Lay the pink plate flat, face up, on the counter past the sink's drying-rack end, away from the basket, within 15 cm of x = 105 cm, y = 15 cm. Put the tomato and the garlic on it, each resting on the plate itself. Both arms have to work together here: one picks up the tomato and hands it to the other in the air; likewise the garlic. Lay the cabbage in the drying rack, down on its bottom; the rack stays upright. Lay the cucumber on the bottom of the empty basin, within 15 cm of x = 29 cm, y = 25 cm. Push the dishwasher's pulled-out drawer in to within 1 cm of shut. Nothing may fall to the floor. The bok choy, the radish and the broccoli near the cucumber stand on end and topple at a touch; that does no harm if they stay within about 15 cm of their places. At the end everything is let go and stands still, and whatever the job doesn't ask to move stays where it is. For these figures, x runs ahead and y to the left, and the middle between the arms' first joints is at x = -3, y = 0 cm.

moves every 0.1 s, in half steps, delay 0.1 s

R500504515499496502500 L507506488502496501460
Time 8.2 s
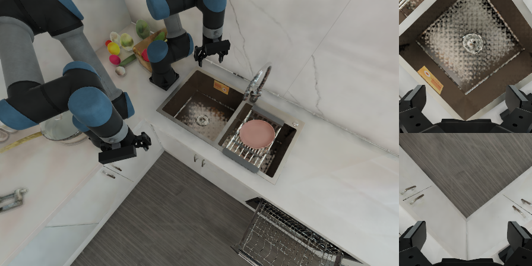C565 R439657303500600497403500475085 L510660409500600503403501474085

R498510530499492502500 L515512476503494499460
R496520561499482506500 L528524451507486499460
R493528582499476508500 L534534436510482498462
R490538615498468510500 L541546409512474497478
R485544631498464510500 L543554394511470494487
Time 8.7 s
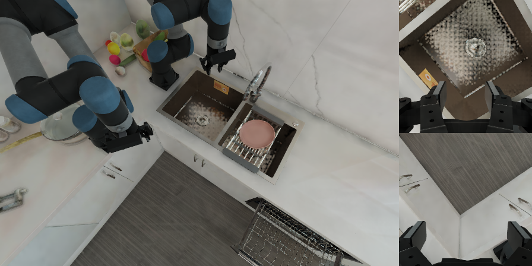C565 R439660314497600496407496464085 L515665400501600507406503465036

R479548641500458511500 L539558379511464489500
R475548639500458511500 L535560378512464488500
R471548640501456509500 L533562377512462483500
R466550640501456507500 L538566381510462482500
R461550638501454507500 L547572390509460480500
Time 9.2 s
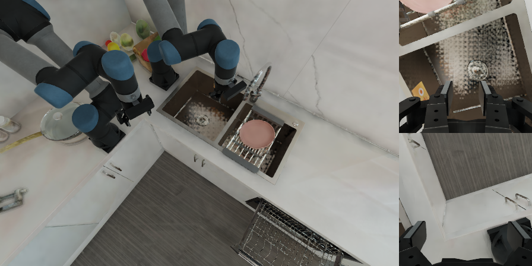C565 R434670345492599494424490436085 L524678373507598517420515442030

R457552636501454507500 L557576398508460482500
R455550635500452504500 L569582410509458480500
R451550634503452503500 L577586418506458481500
R448550632503450503500 L586588430505460478500
R444550631505450504500 L590590436505460478500
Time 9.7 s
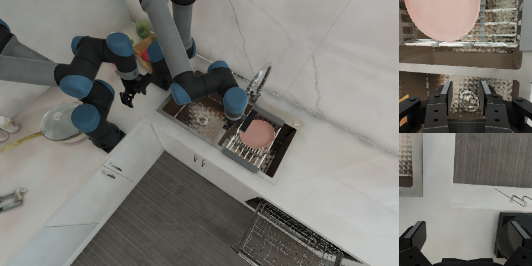C565 R425681376492599491454489412085 L539695351515596525447530421030

R439548628505450504500 L595590445503460477500
R433546626505452504500 L597590446503460477500
R428544623505452504500 L595590451501464477500
R423544624506454502500 L590590452501464477500
R420542620506454502500 L576582461501470478500
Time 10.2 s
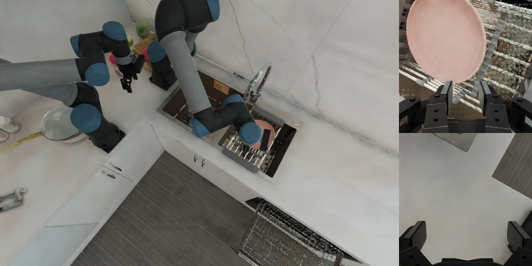C565 R411691406493599492491492401085 L560715338523592533479538410030

R416542619504454502500 L563570466501474483500
R415542616504454502500 L540552478501484487500
R415542616504454500500 L529538484501488492500
R415540616506456501500 L513520495502494496500
R414540615505456498500 L507510499
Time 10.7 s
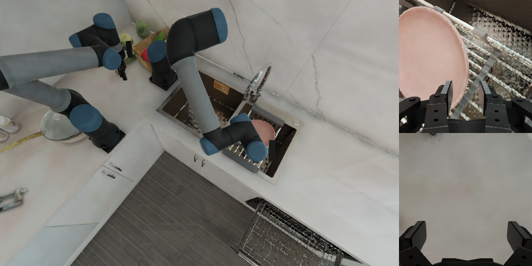C565 R393700433495600494527496404085 L571728331528589537498539408030

R413540613505458498500 L500504504
R411542612506458496500 L500504504
R417542602505462498500 L500504504
R422542591505466498500 L500504504
R445544563503476497500 L500502504
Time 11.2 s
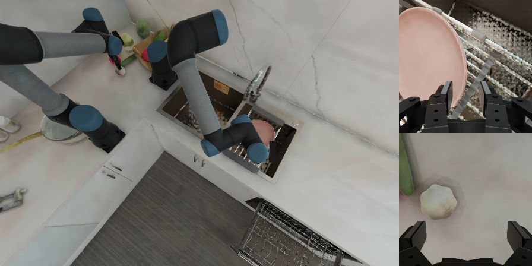C565 R373709458499600498557499418085 L572728331528589537498539408030

R460548544503484497500
R480548522501492498500
R486546513500494500500
R495528502
R496514498
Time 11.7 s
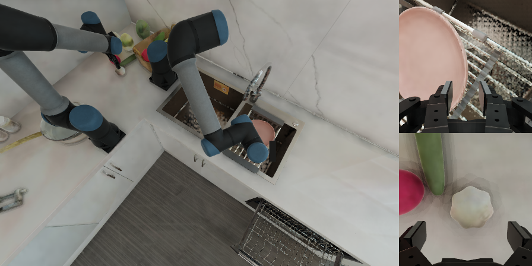C565 R366718467500600500565500424085 L572728331528588538498539408030

R498504495
R497504497
R499504497
R499502497
R500502496
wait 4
R506508501 L506510502
R513518501 L512520507
R517530501 L519534512
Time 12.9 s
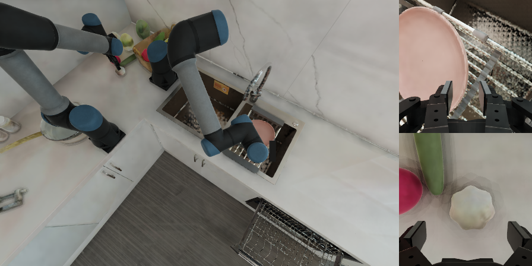C565 R367720466500600500565500424085 L572729332528588538499540408030

R515536500 L522540516
R511538500 L522544516
R506538501 L517544516
R503538499 L512538514
R501540498 L508532512
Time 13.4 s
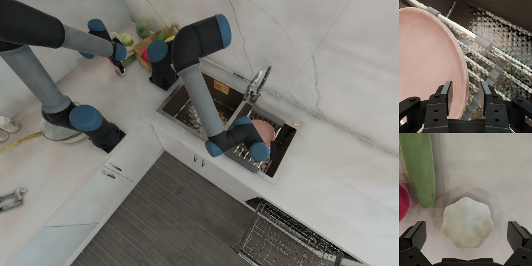C565 R369728467500600500565500424085 L577737335528588538499540408030

R501534498 L507526509
R500530500 L508524508
R500514500500500500460 L505514504
R500504500500500500460 L502508501
R501494498500500500460 L500504500500500500470
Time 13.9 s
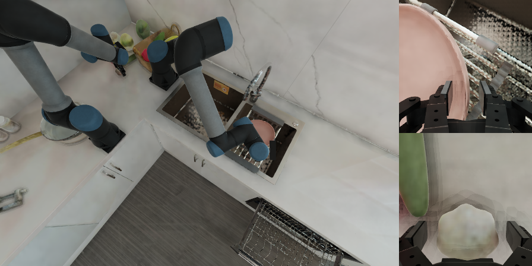C565 R369733467500600500565500424075 L578742337528588538499540408030

R501494498500500500460 L500502500500500500470
R500492500500500500460 L501502498500500500472
R500492500500500500460 L499502497500500500487
R500494500500500500460 L498502499500500500493
R500496500500500500460 L498502499500500500493
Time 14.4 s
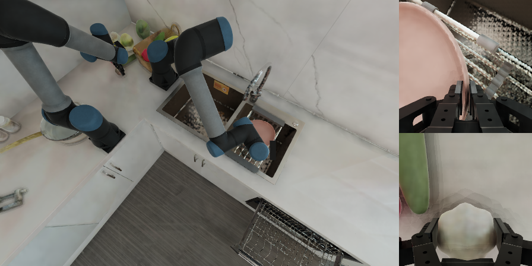C565 R369732466500600500565500424055 L578742337528588538499540408007

L498502499500500500493
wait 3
R501486503 L500484496
R501472503 L501468494
R501450503 L500434489
R500440500 L502412486
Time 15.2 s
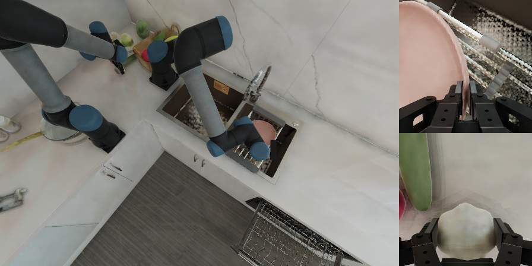C565 R369729466500600500565500424055 L578739337528588538499540408006

R500444500 L509398473500508500494
R500458500 L516400468499516502494
R501478503 L533430453503536503494
R501490503 L548458444507550505494
L558482436508560506494
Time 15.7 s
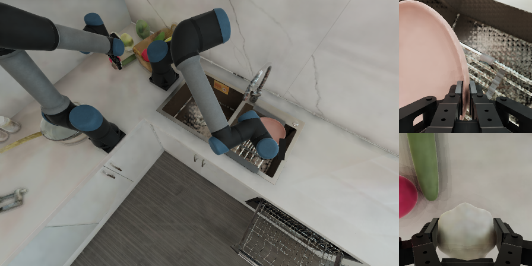C565 R369719466500600500565500424055 L582722331531588536485542410006

L558486436510560507494
L557490437510560507494
L559490438511560505494
L556490439511560505494
L556490441511560505494
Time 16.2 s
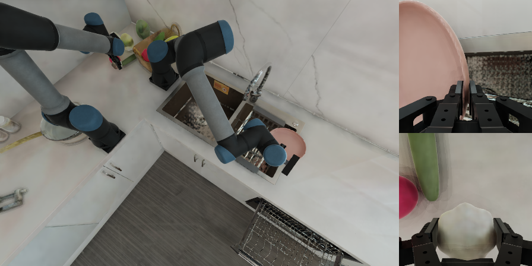C565 R369719467500600500565500424055 L595720318541587526444547432006

L556490441511560505494
L556490441512560503494
L552490444512556503494
L548492449511554500494
L537506459508544501494
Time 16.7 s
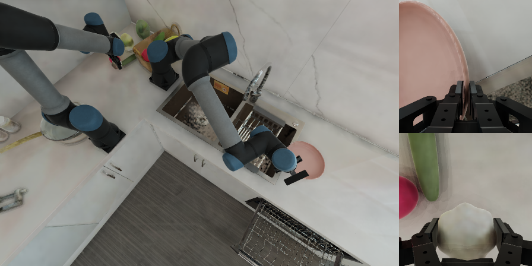C565 R369719467500600500565500424055 L606719305548587514419549469006

L529518467506536501494
L519538480502520501494
L512546488500510500494
L504542495
L503532499
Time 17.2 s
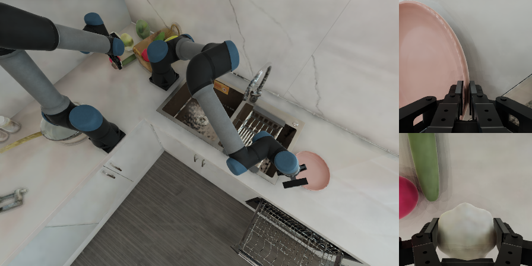C565 R369719467500600500565500424055 L611726299549587507414550488006

L503520499
L501518498
L500510500
L500506500
L500502500500500500516
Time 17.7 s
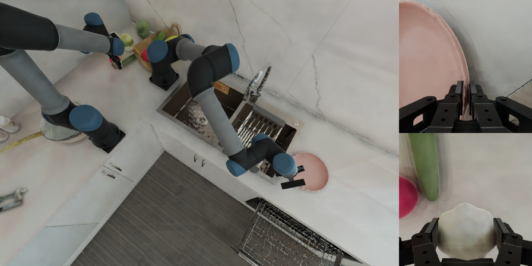C565 R369719467500600500565500424055 L611730299549587507414550488006

L500500500500500500516
L500500500500500500516
L500500500500500500505
hold
hold
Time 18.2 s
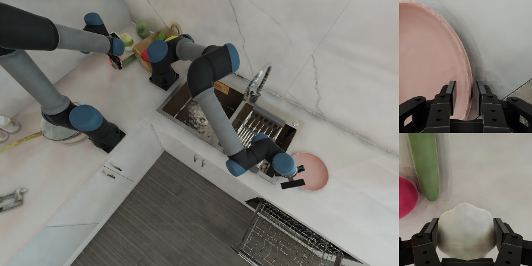C565 R369719467500600500565500424055 L611730299549587507414550489022

hold
R512498492502502496490 L493484497
R525494487505506493490 L482468497
R549484471511510485490 L470446500501500503500
R564476462513514480490 L462436503500502504500
R585466439519518471490 L455430524502502516500
R597458426521520466490 L449430543502504525500
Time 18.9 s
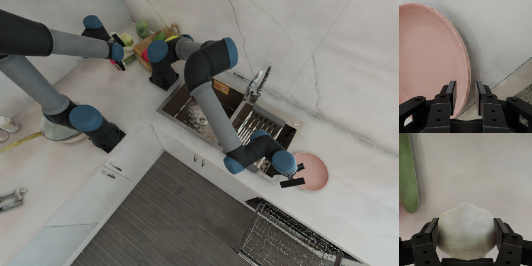C565 R378716461510599506560499420055 L606723300547588507413548489022

R603452411525522461490 L434424567506504537500
R603448407524524458490 L421420577505504544500
R600448404525526456490 L410416583508504547540
R599444401523526456490 L406414582508504547540
R599442405523526456490 L404414583510506548540
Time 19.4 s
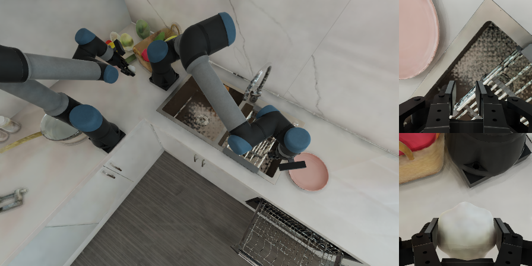C565 R402706441542589519544498410055 L590707316518598511402519494029

R602440409521528457490 L404416583508504547540
R607436418518530458490 L405418585509504545536
R610432421516530457490 L407416586507502544523
R611426428514530458490 L407416586507502544510
R612426433513530460490 L407416586507502544500
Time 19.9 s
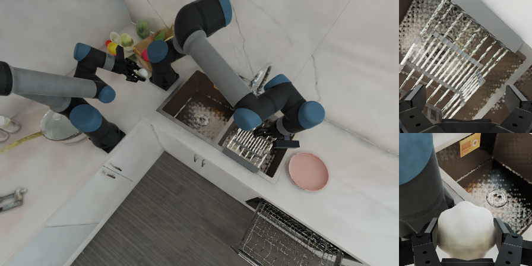C565 R426691422574565517522501403055 L568689335482597519402482497085

R613426440511530463490 L405416585507502544500
R616428443511528463490 L405416585507502544500
R619432446509528465490 L405416584505500544500
R622434448509526465490 L405416584505500544500
R625440451509526465490 L404416583507500544500
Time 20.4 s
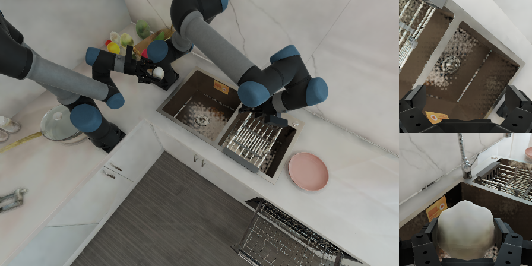C565 R453675409592540503501506400055 L546672354450583524414449496084

R628444450511524463490 L403416585508500547500
R630452451511522463490 L409420585509500545500
R631456447509522463490 L413422587509498545500
R628462446508520462490 L428436576508498538500
R624464444508518460490 L439446567506498533500
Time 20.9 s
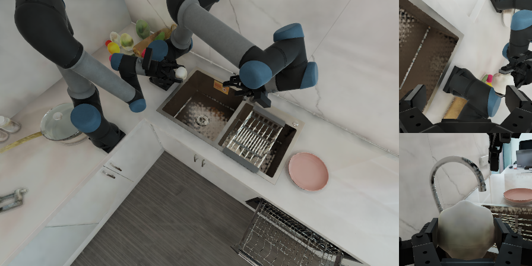C565 R482663397598512487485516402055 L526654372424558529437423491084

R605470449507514464490 L460464548503498523500
R587472455504512469490 L472472536502498516500
R557480468502508479490 L487486516501498507500
R540484478503506484490 L494492508
R517494492501502492490 L497496503
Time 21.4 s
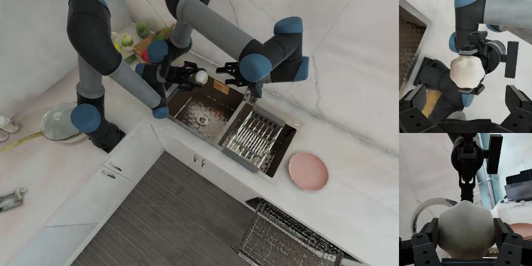C565 R503657387597489477480524405055 L519648381416545530450414488084

R506496496 L498496504
L497496503
L499496502
hold
hold
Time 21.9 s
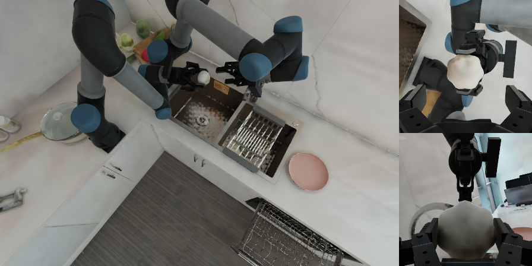C565 R505656386596487476480525405055 L518648381416545530450414488084

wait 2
L486506503
L473514506
L459524511
L451528512
L446530514
L445528516
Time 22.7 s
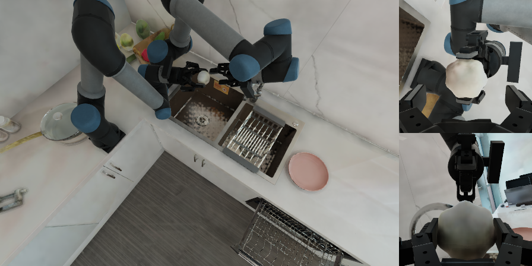C565 R504656386596487477480525405055 L511652383416545529450414488084

L455524513
L462520512
L473514508
L475512507
L486508503
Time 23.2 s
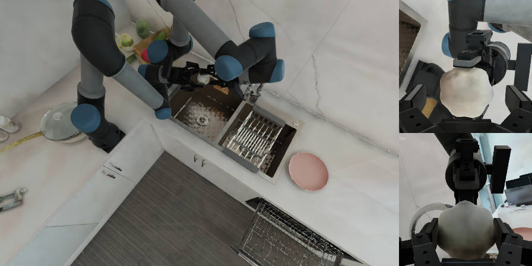C565 R504656386596487477480525405055 L502657386416545529450414488084

L494504499
L499502497500500500468
L498502499500500500468
L498502499500500500469
L498502499500500500485
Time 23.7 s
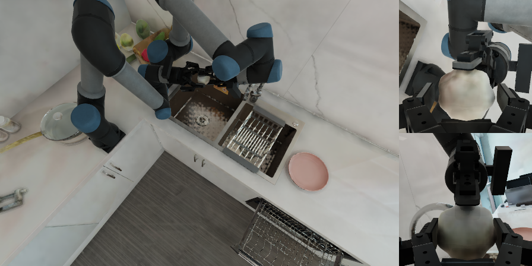C565 R504656386596487477480525405055 L501657387416545529450414488061

L501500498
hold
hold
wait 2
R500500500500500500530 L501500498500500500460
R500502500500500500530 L501500498500500500460
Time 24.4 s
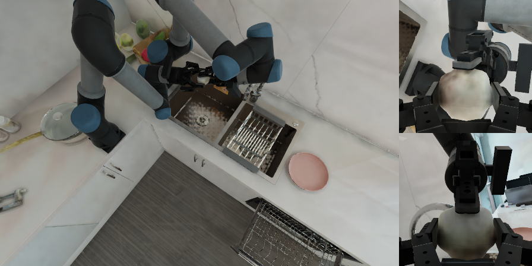C565 R504656386596487477480525405055 L501657387416545529450414488053

R500502500500500500530 L501500498500500500460
R499502502500500500522
R482504506500500500510 L516492494
R465506511 L529484488
R448508530499498508500 L553478479499500497490
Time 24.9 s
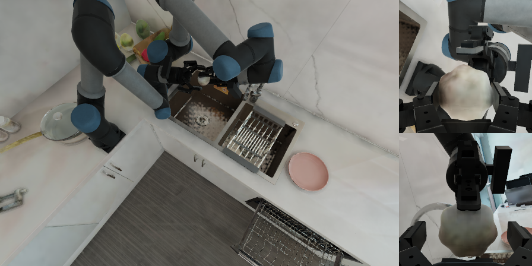C565 R503656387596487477480525405085 L503656386416545529450414488053

R444508545500496515500 L562478472500498496490
R447506569499492528500 L574496455496492485490
R450506581500490535500 L575514443492486477490
R450506585499490537500 L588536427488478467490
R446508579500492535500 L600544419488474462490
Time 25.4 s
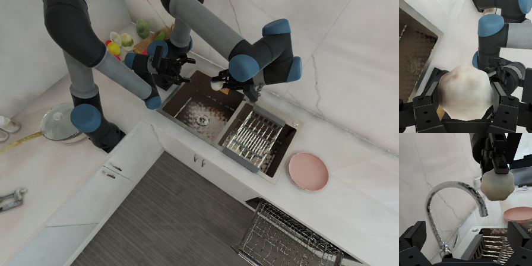C565 R491658400598504482481521404085 L517655376420555523442420488053

R445510572498492534500 L615552414489472460490
R444508570498492534500 L619554416489472460490
R444508565497494532500 L623556420489470460490
R444508565496494531500 L626556425489470460490
R444508565496494529500 L629554427490470463490
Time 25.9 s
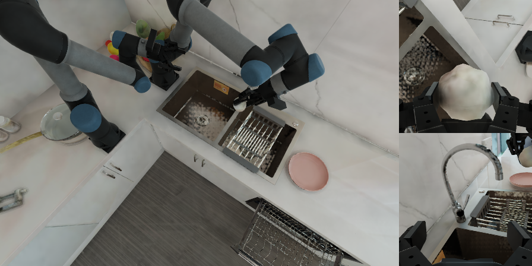C565 R479660417594530487482515403085 L543667357438579501423440479053

R444504565496494529500 L630554430490470463490
R444502565495496526500 L630554430489470465490
R441500566493496527500 L630554430488470462490
R440500568491496527500 L630554430487470464490
R439498567493496527500 L632552430487470464490
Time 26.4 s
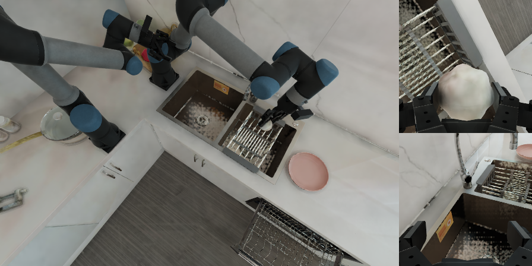C565 R466662432586550489484506402085 L571679339465592481415461465053

R437496566492496525500 L631554432487470464490
R435496566492496525500 L632554430487470464490
R430498568491498527500 L631556432487470464490
R428500567490500528500 L630554430485470463490
R422506571489502530500 L629556431484468461490
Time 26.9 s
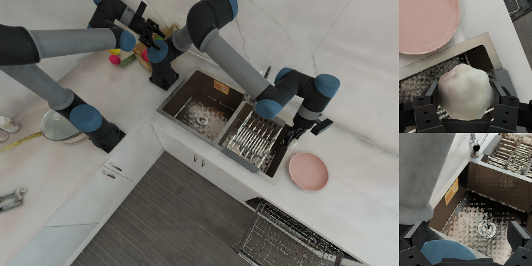C565 R451661447573567487486496401085 L601692323499594467417480448053

R419512572488502532500 L628558431482466460490
R414528579488506534500 L628560431481466459490
R411538581484510537500 L625560432477466457490
R413562587479516539500 L618558437476466459490
R416578590476520540500 L609556444476466459490
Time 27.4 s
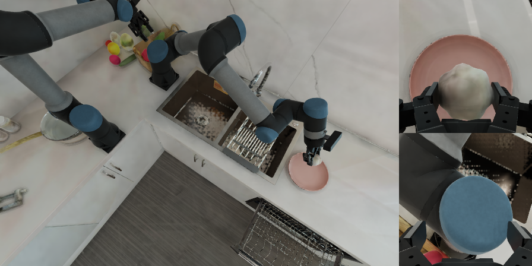C565 R432666464552582476484481403085 L630705307538582458429496429053

R433602585475522539500 L586554456480472465490
R446612575475522537500 L567554466482476471490
R469608556480518533500 L536562483489486485490
R481598544482514527500 L519572491495492491490
R493572527488508519500 L504564500
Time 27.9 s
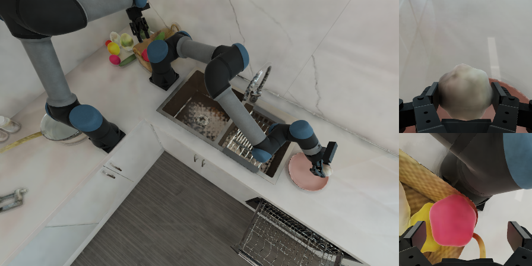C565 R419688481522586455478459411085 L646718299562565457443500418053

R497554518490506513500 L503550499
R499526506496504505500 L502530501
R501512503 L502526501
L502514501
L501506503
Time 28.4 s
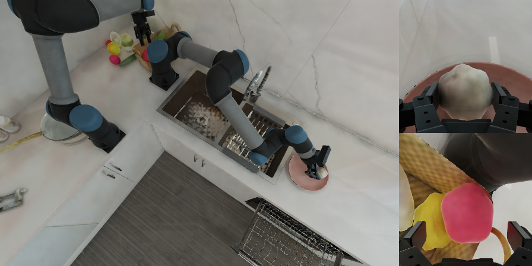C565 R419697484514585450478453414085 L646727299563565457444500417053

L501500503500500500522
L501500503500500500522
L502498501498500499522
L502498501500500500516
hold
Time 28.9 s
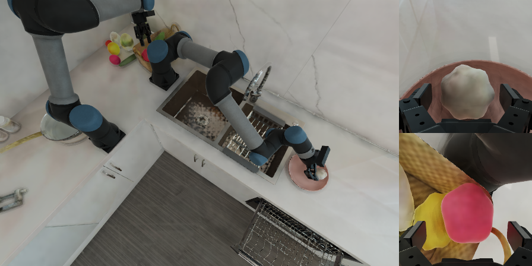C565 R419697484514585450478453414085 L646727299563564457443500417074

hold
hold
hold
hold
R500508496498496504500 L495488507
